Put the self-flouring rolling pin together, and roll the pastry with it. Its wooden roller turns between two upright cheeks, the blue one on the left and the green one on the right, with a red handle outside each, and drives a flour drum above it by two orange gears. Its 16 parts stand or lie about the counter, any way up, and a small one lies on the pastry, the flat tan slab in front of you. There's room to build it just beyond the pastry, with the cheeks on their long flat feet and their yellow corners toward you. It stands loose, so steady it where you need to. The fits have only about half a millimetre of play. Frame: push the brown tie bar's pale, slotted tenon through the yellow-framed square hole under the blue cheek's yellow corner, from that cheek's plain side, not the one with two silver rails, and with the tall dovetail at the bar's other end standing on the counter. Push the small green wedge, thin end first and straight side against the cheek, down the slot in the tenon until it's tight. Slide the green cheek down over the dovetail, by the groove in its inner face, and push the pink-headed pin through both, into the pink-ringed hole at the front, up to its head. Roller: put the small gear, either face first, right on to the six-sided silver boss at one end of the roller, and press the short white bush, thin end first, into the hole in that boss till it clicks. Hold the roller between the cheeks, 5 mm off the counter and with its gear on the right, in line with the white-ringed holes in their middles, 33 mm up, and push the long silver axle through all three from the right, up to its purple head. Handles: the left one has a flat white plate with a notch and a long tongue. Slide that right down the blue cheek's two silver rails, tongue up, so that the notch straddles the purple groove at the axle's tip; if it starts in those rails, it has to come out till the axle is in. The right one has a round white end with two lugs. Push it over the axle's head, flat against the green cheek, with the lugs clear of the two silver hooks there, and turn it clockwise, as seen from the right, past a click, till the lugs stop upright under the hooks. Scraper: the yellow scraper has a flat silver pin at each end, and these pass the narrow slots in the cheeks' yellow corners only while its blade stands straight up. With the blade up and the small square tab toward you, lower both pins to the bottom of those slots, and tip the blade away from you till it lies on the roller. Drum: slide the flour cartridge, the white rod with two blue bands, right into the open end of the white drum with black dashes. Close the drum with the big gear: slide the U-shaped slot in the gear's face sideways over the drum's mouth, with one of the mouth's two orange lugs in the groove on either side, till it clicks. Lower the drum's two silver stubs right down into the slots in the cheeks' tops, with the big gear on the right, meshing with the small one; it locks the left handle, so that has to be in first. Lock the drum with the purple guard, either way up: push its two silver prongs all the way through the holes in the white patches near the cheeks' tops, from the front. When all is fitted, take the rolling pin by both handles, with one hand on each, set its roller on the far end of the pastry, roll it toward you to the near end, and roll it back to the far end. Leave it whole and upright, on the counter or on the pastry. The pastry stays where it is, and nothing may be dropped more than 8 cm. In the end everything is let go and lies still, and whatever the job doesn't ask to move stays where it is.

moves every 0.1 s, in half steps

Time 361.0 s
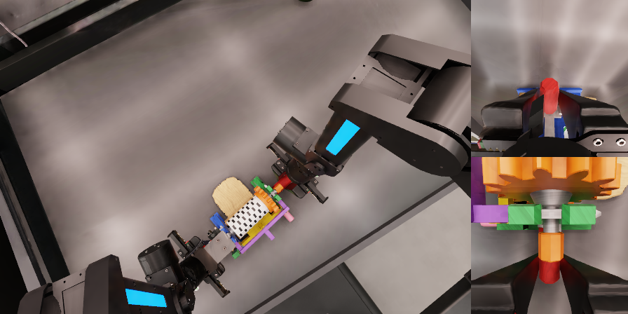C579 R528683267477596484434497575023 L487684231535586536433497574023

R519504487499502492490 L519506487
R519502487499502492490 L518506489
R519502487497500490490 L517506487495502496490
R519504487497500490490 L517506487495502496490
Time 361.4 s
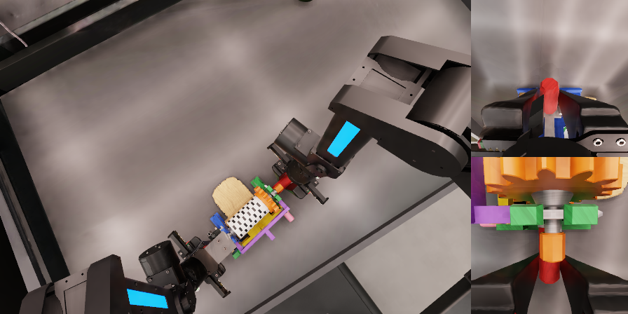C579 R528683266476596485434495575023 L487684230535587536432496574023

R519504487497500490490 L517506487495502496490
R519502487497500490490 L517506487495502496490
R519502487497500490490 L517506487495502496490
R519504487497500490490 L517506487495502496490
R519504487497500490490 L517506487495502496490
R519502487497500490490 L517506487495502496490
R519502487497500490490 L517506487495502496490
R519504487497500490490 L517506487495502496490
R519504487497500490490 L517506487495502496490
R516502492497500490490 L514506491495502496490
R515502496497500490490 L509506494
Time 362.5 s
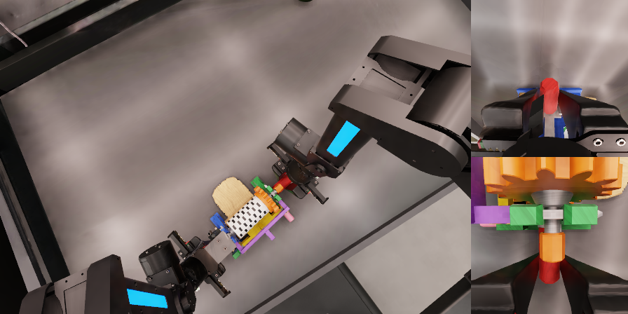C579 R528683267477596485434496575023 L487684230535587536432497574023

R508502503497500490490 L503504502
R499502512498500493490 L496504512
R489502524 L485504524
R479502535 L476504532
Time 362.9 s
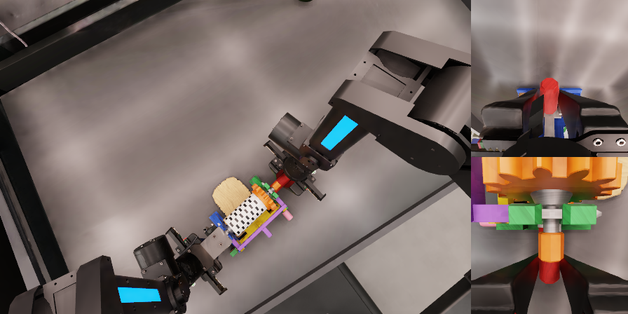C579 R527683268480596481433501575023 L486684232538586533433502574023

R472502544 L468504543
R468502551 L462504549
R470502547 L463504547
R474502543 L468504541
